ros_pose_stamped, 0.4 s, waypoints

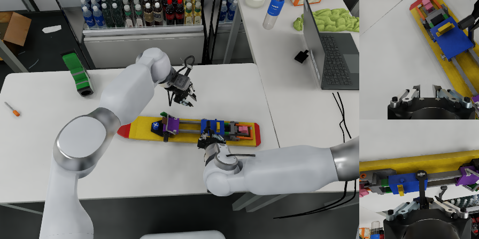R 543 -75 104, 80 0 -59, 8 99 12, 11. L 678 -33 71, 8 -44 -90, -82 49 -31, 25. Camera 168 37 896, 47 -1 -88, -3 -100 0
right_pose: {position: {x: 0.5431, y: -0.0749, z: 0.1039}, orientation: {x: 0.064, y: 0.891, z: 0.035, w: 0.449}}
right_gripper: {position: 0.0115}
left_pose: {position: {x: 0.6780, y: -0.0334, z: 0.0709}, orientation: {x: 0.457, y: -0.860, z: 0.217, w: 0.069}}
left_gripper: {position: 0.0250}

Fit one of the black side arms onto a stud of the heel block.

right_pose: {position: {x: 0.5407, y: -0.0928, z: 0.0988}, orientation: {x: 0.133, y: 0.871, z: 0.165, w: 0.444}}
right_gripper: {position: 0.0000}
left_pose: {position: {x: 0.6781, y: -0.0334, z: 0.0711}, orientation: {x: 0.457, y: -0.860, z: 0.217, w: 0.068}}
left_gripper: {position: 0.0258}
